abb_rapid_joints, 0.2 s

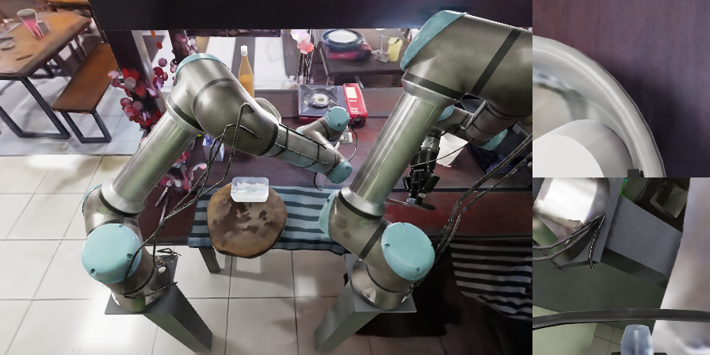R joints 48 -61 110 -81 -111 53, 251 -510 135, -83 26 -50, 56 26 -79, 20. L joints 27 -41 83 -142 -71 -152, 538 -240 55, 36 0 -93, -93 -1 -36, 3. Camera -265 -13 901, 63 0 -78, -1 -100 0
T_ROB_R: MoveAbsJ [47.6,-61.4,109.8,-80.7,-111.4,52.7], vmax, fine, tool0;
T_ROB_R: g_MoveTo 20.1;
T_ROB_L: MoveAbsJ [27.0,-41.0,83.4,-142.5,-71.0,-151.7], vmax, fine, tool0;
T_ROB_L: g_MoveTo 3.2;

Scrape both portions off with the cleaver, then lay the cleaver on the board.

T_ROB_R: g_MoveTo 0.0;
T_ROB_L: MoveAbsJ [27.1,-41.0,83.6,-142.8,-71.1,-151.3], vmax, fine, tool0;
T_ROB_L: g_MoveTo 22.3;
